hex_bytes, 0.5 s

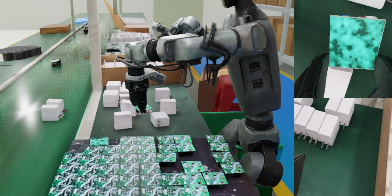R 21 250 1253, -74 61 -26, -30 4 95, 82. L -26 340 878, 5 100 3, 46 0 -89, 41. Camera 404, 0 33 94, 100 0 0

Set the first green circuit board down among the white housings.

80080080080080080000080581078F8058057FE988
